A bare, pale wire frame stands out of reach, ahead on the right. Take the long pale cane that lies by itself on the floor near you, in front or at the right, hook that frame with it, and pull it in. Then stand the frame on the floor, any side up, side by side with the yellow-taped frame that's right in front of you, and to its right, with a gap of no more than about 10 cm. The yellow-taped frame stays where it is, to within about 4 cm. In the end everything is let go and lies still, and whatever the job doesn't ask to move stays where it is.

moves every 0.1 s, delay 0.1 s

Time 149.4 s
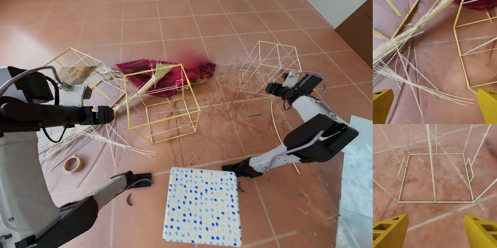C569 R642630368515556581598501481063 L414599299495588547600502507094

R500480515506503497500
R501481511505503497500
R501482509504503497500
R502483507503503497500
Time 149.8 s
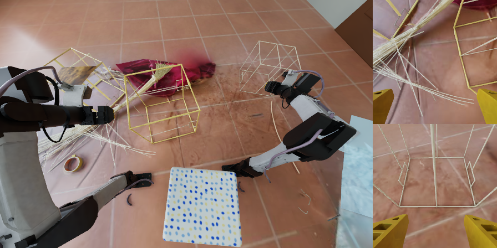C569 R641629370516554583598502480063 L414599299495588547600502507094

R502483507503502497500
R502482507503502497500
R501483507503502497500
R501484506503502498500
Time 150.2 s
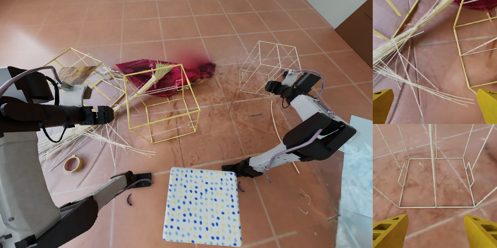C569 R641629370516554583598501480063 L414599299495588547600502507094

R501484506503502498500
R501485506503502498500
R501485506503502497500
R501485506503502497500
R501485506503502497500
R501485506503502497500
R501485506503501497500
R500485506503501498500
R500486505503501498500
R501487505503501498500
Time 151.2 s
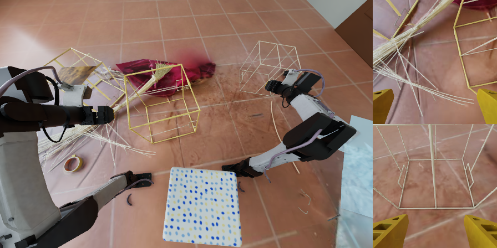C569 R641628371517553583598501479063 L414599299495588547600502507094

R501487504502501498500
R501487504502501498500
R500488504502501498500
R500489504
R500490504
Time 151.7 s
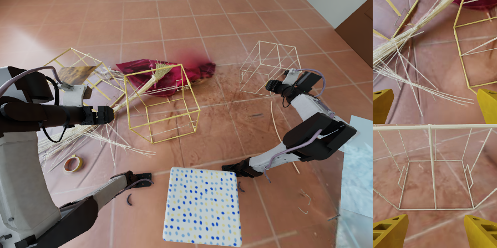C569 R642628371517553583598501479063 L414599299495588547600502507094

R500490504
R500490503
R500489504
R502491513502501498496
R504493522
R506497529501501499490
R506499531501502499492
R507498532501502499490
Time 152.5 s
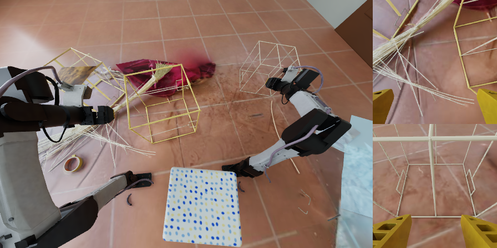C569 R643629378517552584598501480054 L414599299495588547600502507094

R507496532501502499493
R507495530502502499491
R506495528502502499494
R503495518501502499460
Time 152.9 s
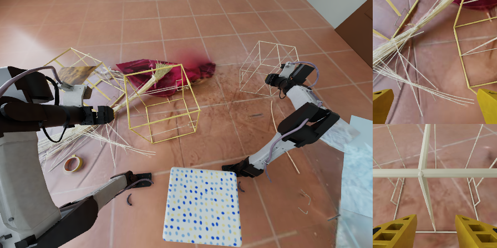C569 R645631388517552584598501479041 L414599299495588547600502507094

R501493509501501499460
R500491504501501499484
R500491503
R500491503
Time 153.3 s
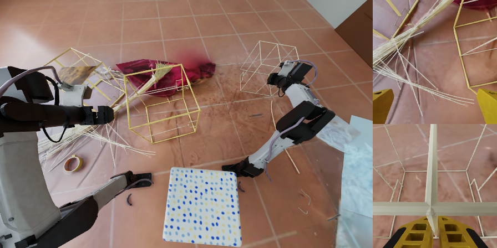C569 R645631390517552583598501479003 L414599299495588547600502507094

R500491503
R500491503
R500491503
R501491503
R500491502
R500483501503501499497
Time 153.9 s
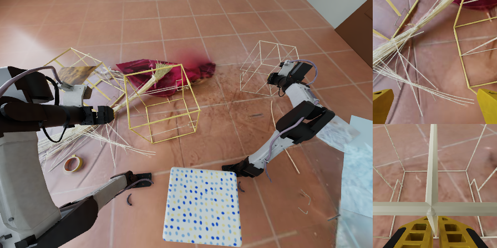C569 R645631391517553583598500479003 L414599299495588547600502507094

R500474499504501498497
R499463498505501498497
R499452496507501498497
R499442495509501497497
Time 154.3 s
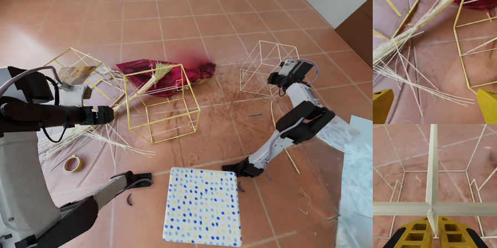C569 R645631390517554583598501479003 L414599299495588547600502507094

R498432494511501497497
R498426493512501496497
R499428494512501496497
R499423495514500494497
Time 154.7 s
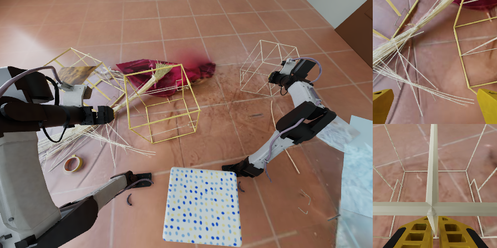C569 R645629390517555582598502478003 L414599299495588547600502507094

R499427495514500494497
R499431495513500494497
R499435495512500494497
R499437495512500495497
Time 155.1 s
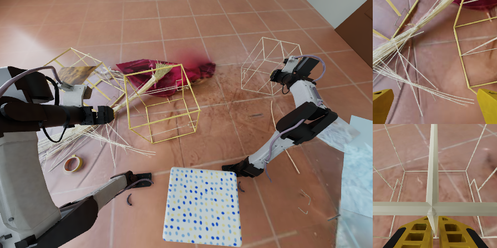C569 R645625390517554582598502478003 L414599299495588547600502507094

R499439495512500495497
R499439495512500494497
R499439495512500494497
R499439495512500494497
R499439495512500494497
R499439495512500494497
R499439495512500494497
R499443495511500495497
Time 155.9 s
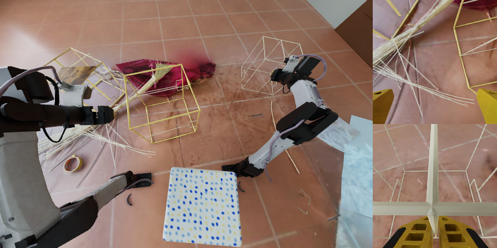C569 R645623390518553583597502478003 L414599299495588547600502507094

R499452496510500495497
R499470497506499497497
R499488498
hold
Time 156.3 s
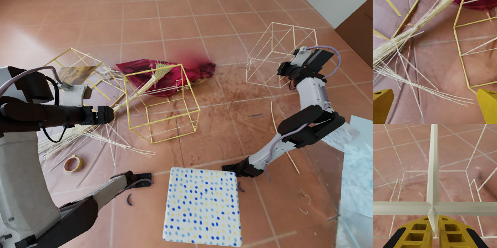C569 R645610389520544588598500478003 L414599299495588547600502507094

hold
hold
hold
hold
hold
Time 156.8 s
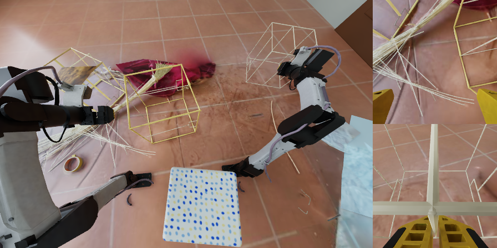C569 R645610389520544587598500478003 L414599299495588547600502507094

hold
hold
hold
hold
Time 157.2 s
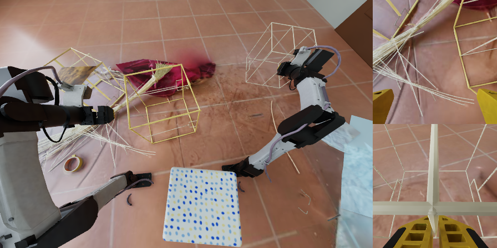C569 R644610389519544588598500479003 L414599299495588547600502507094

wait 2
R492500491500498500497
R484501481500496500497
R475504471500494500497
R471506468499493500497
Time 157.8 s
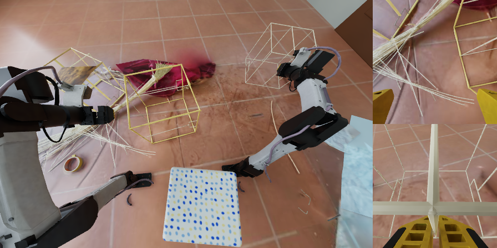C569 R642609385517544588598501480003 L414599299495588547600502507094

R469510467498492500497
R469515467497491500497
R469519468497491500497
R468520468497491501497
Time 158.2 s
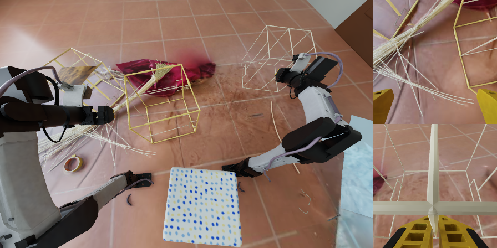C569 R633607374511543589599500487003 L414599299495588547600502507094

R467519468497491501497
R465519469497491501497
R464518471497491500497
R461520473497490500497
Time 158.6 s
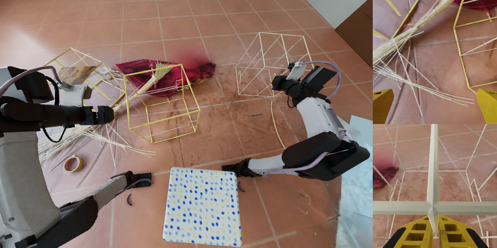C569 R624608362505544590600500494003 L414599299495588547600502507094

R460521474497490501497
R460523475496491501497
R459524476496491501497
R459525476496492501497
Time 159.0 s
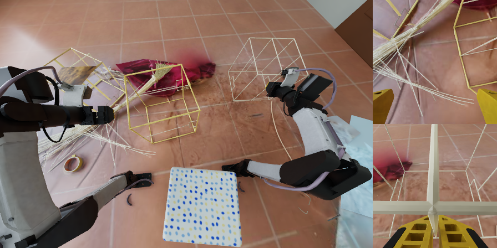C569 R612609353498543590600499503003 L414599299495588547600502507094

R459527477495492502497
R459527479494493502497
R459528480494494502497
R460530481493495502497
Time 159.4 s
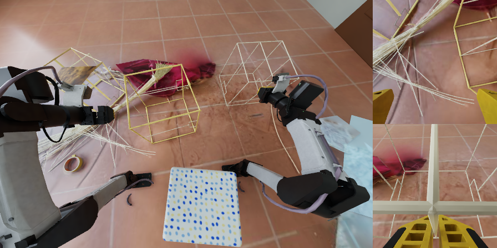C569 R599609345490542590599498512003 L414599299495588547600502507094

R462531482493497502497
R464531483492499501497
R464532484492500501497
R465532484492500501497
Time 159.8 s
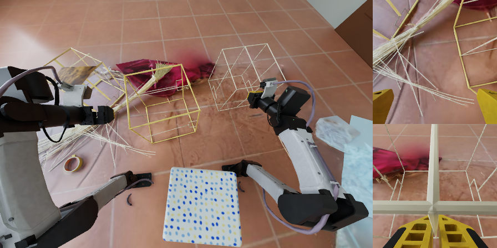C569 R584611339482542589598498521003 L414599299495588547600502507094

R467533484492501501497
R468533485492501501497
R468533485491502500497
R469532485491502500497
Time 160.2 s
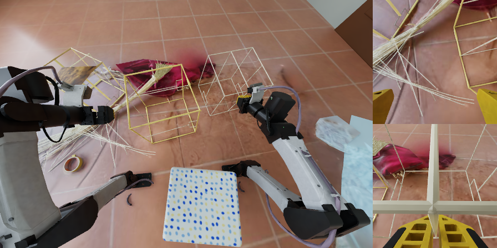C569 R569613333476543587596498527003 L414599299495588547600502507094

R475536487491503499497
R482540490491504498497
R492545494490506497497
R499545498491506497497
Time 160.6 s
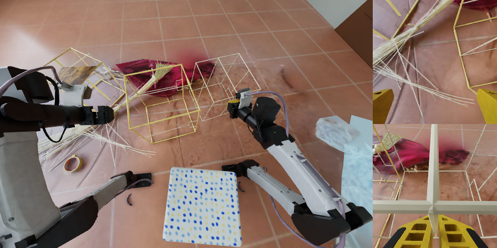C569 R558617328472546584595500532003 L414599299495588547600502507094

R504538500492506497497
R505539501492505497497
R504540501491504497497
R503543501490504497497
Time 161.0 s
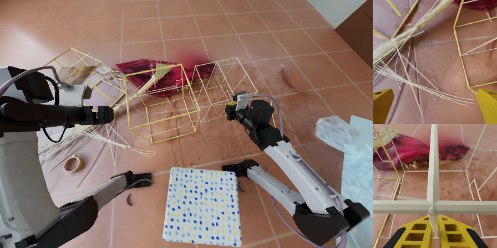C569 R557621327474547584595500530003 L414599299495588547600502507094

R503540500491504497497
R503537500492503497497
R503536500492503497497
R503537500491503497497
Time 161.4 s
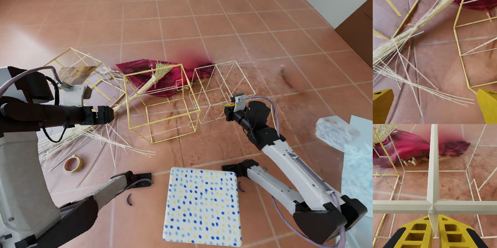C569 R557624328474549583596500530003 L414599299495588547600502507094

R503539499491503497497
R504539498491503497497
R504536498492503497497
R503532499492503497497
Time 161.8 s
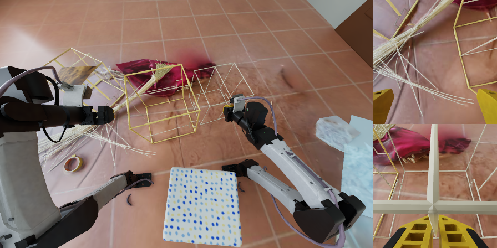C569 R557627328474550583596500530003 L414599299495588547600502507094

R503530499492503497497
R503529499492503497497
R503528499493503497497
R504528499493503497497
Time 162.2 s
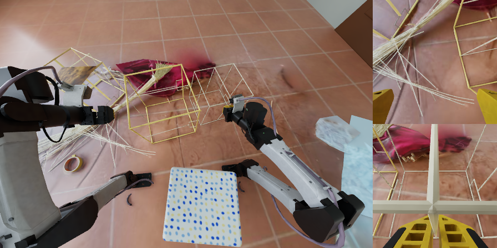C569 R557628328474551582596500530003 L414599299495588547600502507094

R504528499493503497497
R503528499493503497497
R503528499493503497497
R503528499493503497497
R503528499493503497497
R503528499493503497497
R504525498494503497497
R503515498496502498497
R503513497496502499497
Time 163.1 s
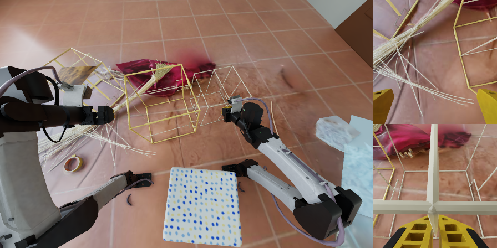C569 R557631328476553581596499528003 L414599299495588547600502507094

R503513497496501499497
R503513497496501499497
R503513497496501499497
R503513497496501499497
R503513497496501499497
R503513497496501499497
R503512497496501499497
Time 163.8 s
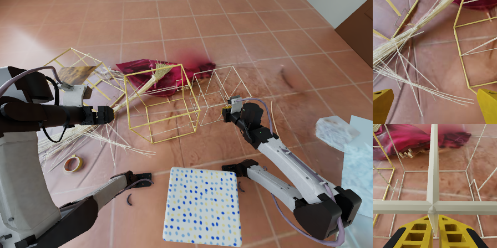C569 R557632328476553582596499528003 L414599299495588547600502507094

R502512497496501499497
R502512497496501499497
R502512497496501499497
R503512497496501499540
R503512497496501499540
R502508498497501499540
R500500500499500500518
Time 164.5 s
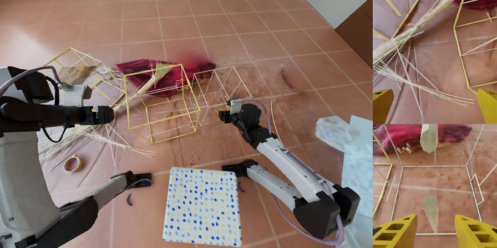C569 R558635327478556580596500527046 L414599299495588547600502507094

R500499500500500500508
hold
R500498500
hold
R502498494500499499510
R504498488500499499510
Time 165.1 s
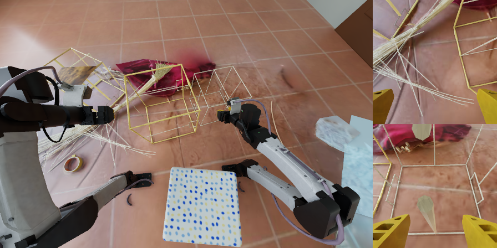C569 R558635327478556580596500527061 L414599299495588547600502507094

R506494477500499500509
R507489471
R507483471503499501506
R506482475504499501500
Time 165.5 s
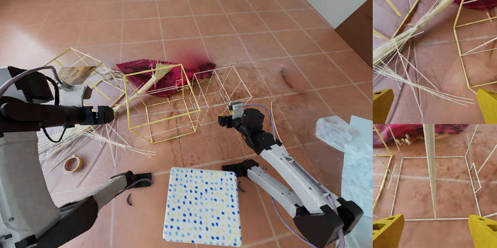C569 R561635319478558578596500527073 L414599299495588547600502507094

R505486480503499500500
R504490484
R503492487
R502493489
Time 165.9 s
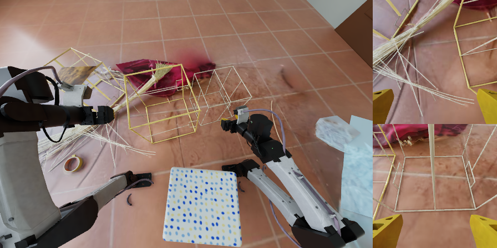C569 R563632313478557579596500526076 L414599299495588547600502507094

R502493490
R501494491
R501494491
R501493491
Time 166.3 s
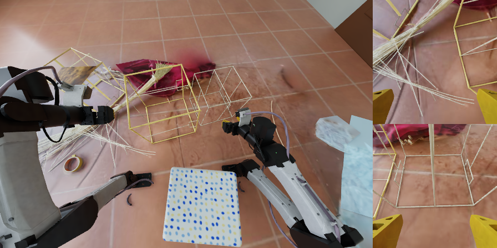C569 R564631310479557579596500526076 L414599299495588547600502507094

R501494492
R499494495
R499494497
R499495498
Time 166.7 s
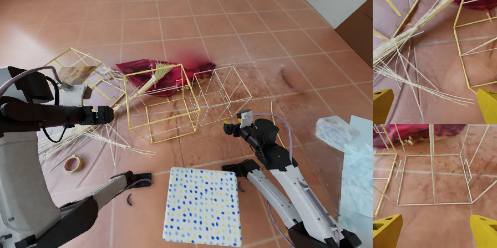C569 R565630308479556580597500526076 L414599299495588547600502507094

R498496498
R498495498
R498495498
R499495498
R498495498
R498495499
R498495499
R498495499
R498495498
R498495499
R499495499
R499495499
R499495499
R499495499
R499495499
R499495499
R499495499
R499495499
R499496500
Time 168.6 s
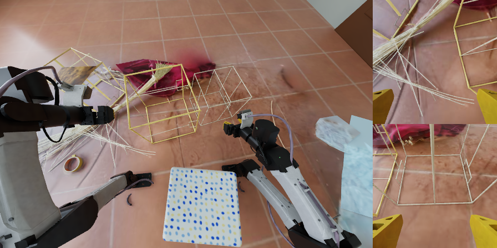C569 R565629307479556580596499526076 L414599299495588547600502507094

R499496500
R499496501
R499497501
R499496501
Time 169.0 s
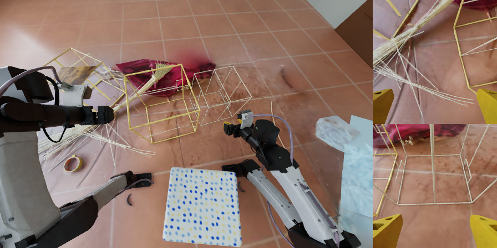C569 R565629307478556580596499526076 L414599299495588547600502507094

R499497501
R499497501
R499497501
R499497500
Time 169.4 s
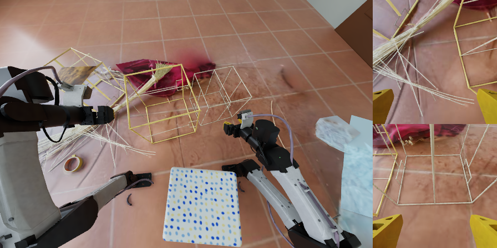C569 R565629307478556580596499526076 L414599299495588547600502507094

R499497501
R499497501
R499497501
R499497501
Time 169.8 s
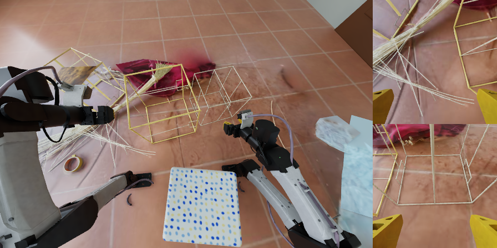C569 R565629307478556580596499526076 L414599299495588547600502507094

R499497501
done
